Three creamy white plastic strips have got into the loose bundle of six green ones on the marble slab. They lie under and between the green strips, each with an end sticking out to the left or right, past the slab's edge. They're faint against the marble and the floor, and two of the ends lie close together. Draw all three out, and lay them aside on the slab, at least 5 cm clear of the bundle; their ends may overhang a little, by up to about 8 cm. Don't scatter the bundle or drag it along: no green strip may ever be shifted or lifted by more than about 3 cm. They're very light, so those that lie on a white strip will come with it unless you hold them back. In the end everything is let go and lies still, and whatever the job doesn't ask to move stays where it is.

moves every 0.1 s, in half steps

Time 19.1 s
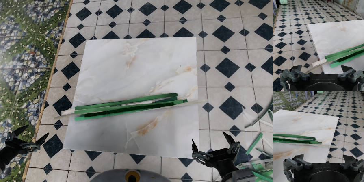C565 R533682287482558579598502521104e519641143 L375684298531560574593496465103e370643154

R501506508495494495500 L504504503497506504495
R504510516490486487500 L509508507493512509495
R506516533485472476487e645484544 L520514514490522517484e398480537
R509526543478464467487e689468575 L527522519485530522487e367472561
R512532549473458461480 L532528518479538527477
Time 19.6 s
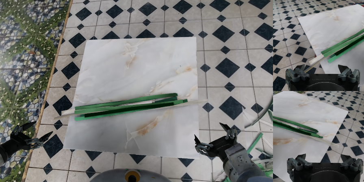C565 R534686294479572566590488542091e547633156 L379688301534571562586504449086e349636166

R513532553471456459487 L531526522479538529484
R516542546466452456482e715276717 L532530518480540531476
R516544546466452454488e639302743 L532540510476542533483
R521542552473450459482 L528538513476542531475e405342727
R509532527483470480487 L513522508486526520483
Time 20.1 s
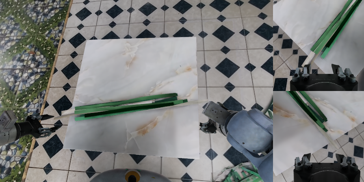C565 R537694307487591538559476577065e588593202 L387694306531588537562511422052e311602208

R513510508495496495492 L500508504497506506490
R502504498 L498504496
hold
hold
hold
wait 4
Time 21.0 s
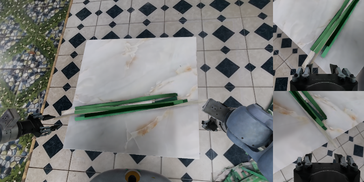C565 R538695307488592537558476578060e588591207 L387695306530589536561511422046e310599214

R503504506495494495467 L504504503497508504460
R503508512493488489467 L509510507493514511460
R512512529487480477476 L517518520490526515466
R511506523490488483493 L511514511490518513485
R524502533489482475500e478418612 L510514517488518520500
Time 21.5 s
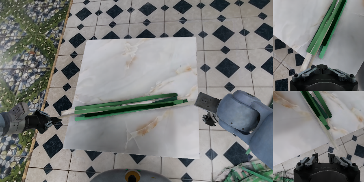C565 R538698310494596527545478587028e586582225 L391699307527593524549509413000e312590234

R521518542482470468500 L521522520482530531500e566372703
R519522552477462463500 L515520536483544538500e607366725
R520530550475464461500 L519526536482542534500
R519528554475464461500e376438669 L519528526482538531500
R518524550477466465500e367450648 L519520524487526522500
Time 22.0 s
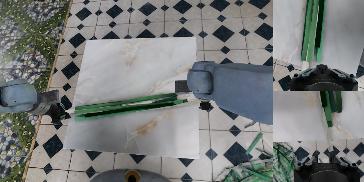C565 R541704321520598508508490599028e566565265 L397705312504600502515502401000e335567276

R524520547480468466500 L513514521492518515500e596458573
R520516532485478476500 L505506511497508506500e572456543
R511512525490486485500 L495500511
R510506513495494493500e457492528 L493498505
R503500508e473490513 Le513490504
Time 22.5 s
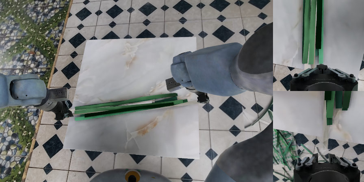C565 R543708326534594502492501600028e547563281 L397706314500600499510500401000e347561285

R507494505 L502498504e513490504
R503496506
R503496506
R503496506
R500498504
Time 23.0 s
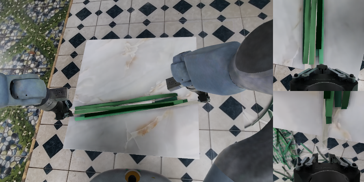C565 R544707327534594502492501600028e546562282 L398706314500600500510500400000e348560286

hold
hold
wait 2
R497516504 L510508503500500500514
R495534509 L521516505500500500507
R495546507500498500500 L531526504498500500507e553500536
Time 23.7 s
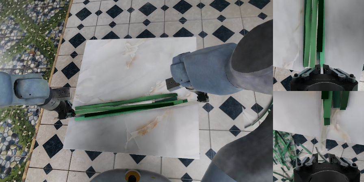C565 R543711329534594503492500600028e545565283 L401708315500600500511500401007e351561288

R497548506e473526526 L535532506e567498540
R502542502e471518524 L517530506
R512532500 L504530501
R510518497 L502528498e539502519
R502508498 L502528498e547496520
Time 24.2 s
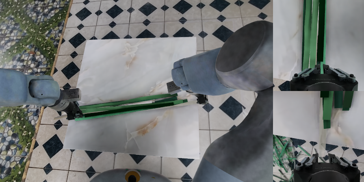C565 R544718329534594503491500600028e542569287 L405715316500600499510499401008e362562295

Re481492506 L494516499
Re483492506 L494506499
hold
hold
hold
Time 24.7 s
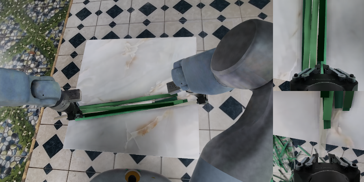C565 R544719329534594503491500600028e540569288 L404716316500600499510499401008e365562296

hold
R500500500500500500495 L500504498
R500500500502500500495 L500506498
R500500500502500500494 L500506500
R500500498500500500494e479490507 L500506502e531488508
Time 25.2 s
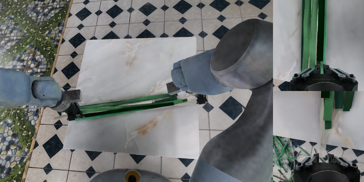C565 R544719329534594503491500600021e540569288 L405717316500600499510499401008e365562296

R500500500500500500494 L500500500
R500500500500500500494 L500500500500500500500
R500502496500502502494
R498502496500502502494
R498502498500500500495 L502502500
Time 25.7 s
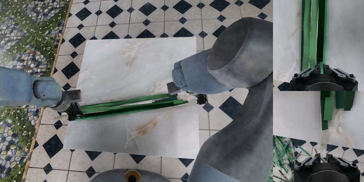C565 R544719329534594503492499600016e538568288 L405718315500600499511499401008e369561297

R498502498500500500495 L502504500e502504502
R496502499500500500507 L502504500
R496502499
hold
hold
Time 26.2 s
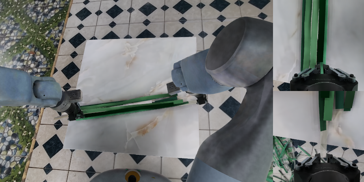C565 R544719329534594503492499600016e538568289 L405718316500600499511499401008e369561297

hold
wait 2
R510500501
R520500501
R529500502
R533498504
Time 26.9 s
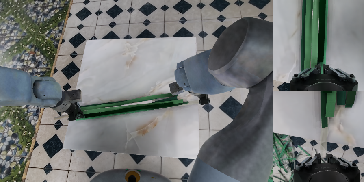C565 R546719329533594503491500600016e538567288 L405718316500600499511499401008e369561297

R523498503e492494501
R512498502e488494503
R505496505
R504498503
R504498503
R504498503
R502498504
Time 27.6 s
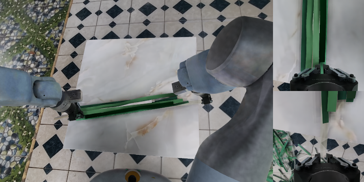C565 R548719329534594503492500600016e537567288 L405718316500600499511499401008e369561297

hold
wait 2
R516500502
R532500502
R565498504
R586498507 Le523492505
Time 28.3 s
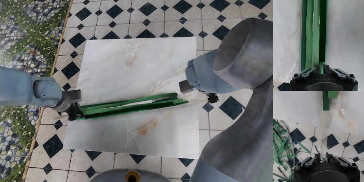C565 R557719330533594503491500600016e540567287 L405718316501600499511499401008e369561297

R612498510 Le525490505
R622498511
R628498510
R628500510500500500500
R628500510e551534473
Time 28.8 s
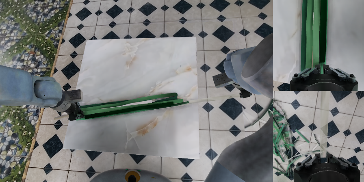C565 R587718333533594504490499600016e550571282 L405718316501600499511499401008e372560298

R632500510e549540474
R627500512
R627498516
R635496513500500496500 Le512496502
R634498511 Le512496502
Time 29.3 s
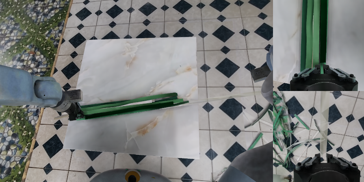C565 R619718336533594503490500599016e559584278 L405718316501600499511499401008e372559298

R633496514e524592485 L496502499
R633494514e518620482
R604464507
R575432501
R534398498 L498486498
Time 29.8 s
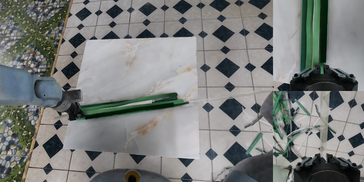C565 R643709337534594503490500600016e563596274 L405718316501600499511499401008e373558297

R511382489 L498470498
R490380485 L492444501
R485388480 L484426500
R471406475 L442454503502500502506
R458422471 L407488501502498502506
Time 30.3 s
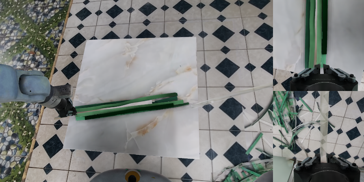C565 R641680332535594504491500600016e567569265 L398707316501600500510500401011e368549291

R431452462e514414434 L384508492498496502510
R416472456e513426430 L386508494500496500508
R389500453 L391508499500496502510e431508466
R379512449 L397508499500496502507e434512468
R372522441 L426506503502498500506
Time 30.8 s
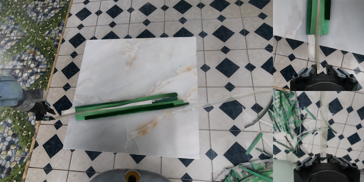C565 R620675321535593504492499600016e569551250 L372709315500600499512499401024e354550284

R372522441 L446504503
R374520443 L474500501
R376518445e503480463 L488498501
R377526449e507492473
R377534453499500504500
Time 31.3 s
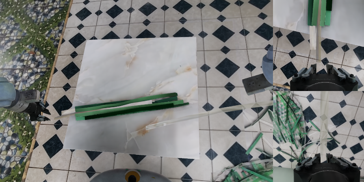C565 R591680309535594503492499600016e568546243 L368709315500600500512500401026e352551282

R380546463
R387556468
R392572471
R392580477
R395582481
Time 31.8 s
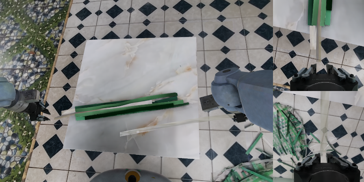C565 R565695304534594504493499600016e566551254 L367709315500600500512500401026e351551282

R395584481
R403580482
R409576481e432534599
R430562485e417512593
R455546492
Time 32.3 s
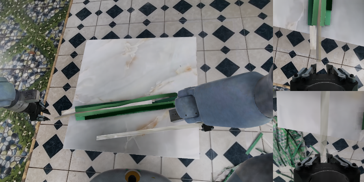C565 R543712301534594504492499600016e555561274 L367709315500600500512500401026e351551282

R471538492
R473532493e458514537
R485518496e469504524
R498506496
R502502498
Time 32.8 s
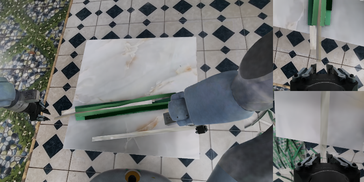C565 R539717300534594503492500600016e548563281 L367709315500600500512500401026e351551282

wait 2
R500502496
R500502496
hold
R500502498500500500514
R500500498500500500511
R500500498500500500507
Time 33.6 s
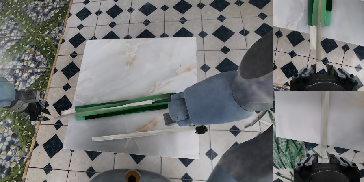C565 R539717300534594503491500600026e548563281 L367709315500600500512500401026e351551282

hold
hold
hold
R500484500
R500470500
R495446511e467438492
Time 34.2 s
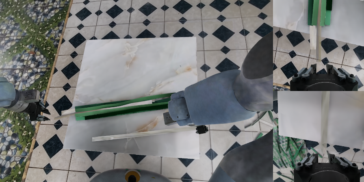C565 R539713299534594502492500600027e548560279 L367709315500600500512500401026e351551282

R492432515e454420488
R474448552501498512500
R456474570499500524500
R451488595501502528500e488492501
R446492601501500528500e489506511
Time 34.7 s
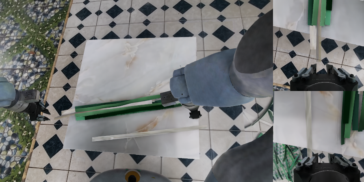C565 R528705313516599501492501600027e542551278 L367709315500600500512500401026e351551282

R452494597501500524500
R453500589499502524500
R466500567500502518500
R480498549501500512500
R489500524
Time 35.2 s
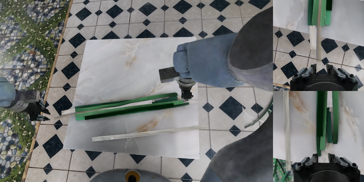C565 R519705329500600500492500600027e542556281 L367709315500600500512500401026e352551283

R497500510
hold
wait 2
R487508506 L502506502494500503500
R475516509 L502512504488500503500
R462528515502498498509 L505520511478502505500
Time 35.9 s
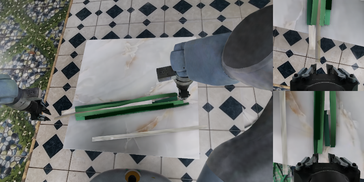C565 R516707331500600500492500600028e541558283 L367711314498600492512493401026e355553286

R454534520502496498509 L504528514471502508500
R465534512500498500507 L505532524471502510500
R487530510 L505534522471502510500
R499528504 L504532516479502507500
R498528502e507526507 L503530512488502503500
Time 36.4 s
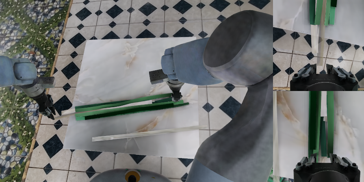C565 R510715333500600501491500600035e537564288 L368718317492595469512470405026e367565298

R500516502e510518501 L500528500e501534512
R500506502 L501530494e493528505
L501518492
L503508496
hold
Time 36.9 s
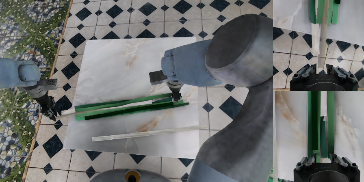C565 R510716333500600501491499600036e538567288 L368722316491594468512469406026e367570300

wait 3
R500502500 L502500500500500500495
R500504500 L500500500500500500495
R500506500 L500500500500500500494
R500506500 L500500500500500500494
R500500500 L500500500500500500494
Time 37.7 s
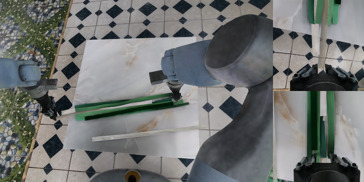C565 R510717333500600501491499600036e538567288 L368722316491594468512469406018e367570300

L500500500500500500494
L500500500500500500494
L500500500500500500494
R500502500 L500500500500500500495
R500506500 L500500500500500500507
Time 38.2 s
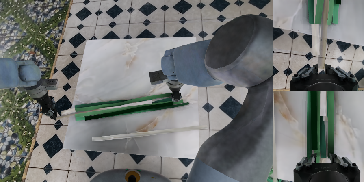C565 R510717333500600501491499600036e538567288 L368722316491594468512469406016e367570300

R500504500
R500504498
R500504498
R500504498
R500504498
R500504498
R500504498
R500504498
R500504498 L490500499
R500504498 L480498499
R500504498 L471496498
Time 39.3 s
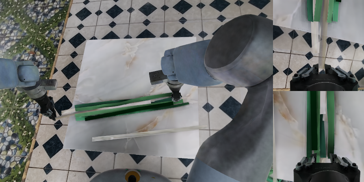C565 R510717334500600501491499600036e537567288 L366722316492594468512469406016e366570299

R500504498 L471496498
R500504498 L482498498
R500504498 L492498499
R500504498 L496498500
R500504498 L496498500
R500504498
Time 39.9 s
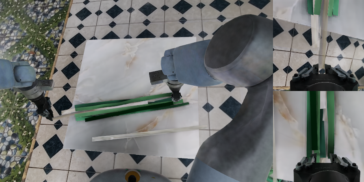C565 R510717334500600501491499600036e537567288 L363722316491594468512469406016e365570299

R500504498
R500504498
R500504498
R500504498
R500504498
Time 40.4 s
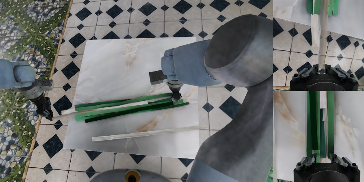C565 R510717334500600501491499600036e537567288 L363722316491594468512469406016e364570298

R500504498
R500504498
R500504498
R500504498
R500504498
R500504498
R500504498 L484500498
R500504498 L469500498
R500504498 L437498494
R500504498 L414498491
R500504498 L386498488
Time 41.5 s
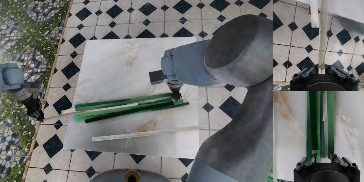C565 R510717334500600501491499600036e537567288 L349721314492594468511469406016e358570296

R500504498 L377498487e436512468
R500504498 L371496486e431516464
R500504498 L375498487
R500504498 L373498488
R500504498 L369498486
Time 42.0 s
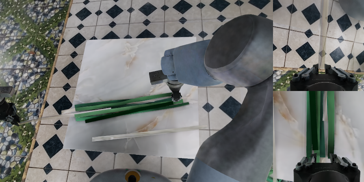C565 R510717334500600501491499600036e537567288 L317720310492594468511469406016e344575288

R500504498 L369498486
R500504498 L370498488e452544468
R500504498 L368498488e454552467
R500504498 L372500492
R500504498 L384486494
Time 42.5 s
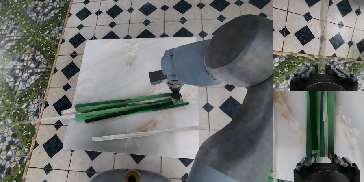C565 R510717334500600501491499600036e537567288 L285719306492594467511468406016e334584281

R500504498 L394474493
R500504498 L438434502506498501500
R500504498 L474398503508498503500
R500504498 L503376510508500501500
R500504498 L513374508508500499500e475398433
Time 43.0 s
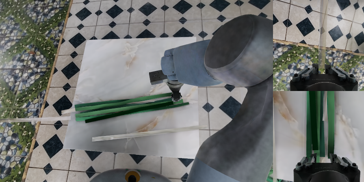C565 R510717334500600501491499600036e537567288 L273697305490595470512472405016e329574273

R500504498 L512380513508500497500e479418432
R500504498 L517390522510500497500
R500504498 L512412547510500499500
R500504498 L510432565508500501500
R500504498 L512462593508500501500
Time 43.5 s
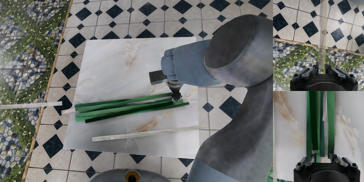C565 R510717334500600501491499600036e537567288 L276675315491597477513478403016e329562266

R500504498 L514482615508502501500
R500504498 L530500609506502503500
R500504498 L546506597506500503500
R500504498 L578510575
R500504498 L596512561
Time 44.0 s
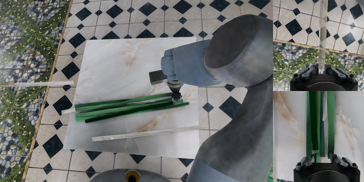C565 R510717334500600501491499600036e537567288 L288674338489598481513483402016e338567280

R500504498 L619514552
R500504498 L627514545
R500504498 L628514542
R500504498 L628514540502502498500
R500504498 L628514540
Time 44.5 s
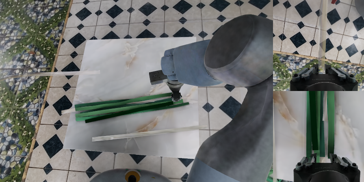C565 R510717334500600501491499600036e537567288 L318677349489598482513484402016e348562286

R500504498 L630514538
R500504498 L626522539
R500504498 L621532533
R500504498 L616546526
R500504498 L615556520
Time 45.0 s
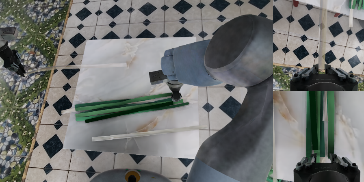C565 R510717334500600501491499600036e537567288 L347684359490598483513484402016e361564294

R500504498 L610570512
R500504498 L606578509
R500504498 L603584505
R500504498 L604586507e540558529
R500504498 L597582506e537562526
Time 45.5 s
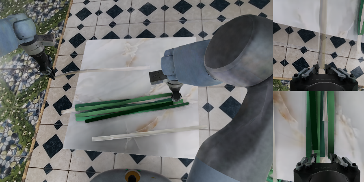C565 R510717334500600501491499600036e537567288 L372703361489598482513484402016e372575302

R500504498 L594578506
R500504498 L573560505
R500504498 L557548505
R500504498 L537538505
R500504498 L532534502
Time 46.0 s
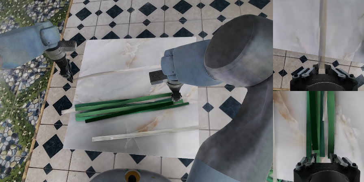C565 R510717334500600501491499600036e537567288 L387716363490598482512484402016e380586306

R500504498 L518520500e498518500
R500504498 L510508499e492508499
R500504498 L508502499
R500504498 L504502500
R500504498 L504502500
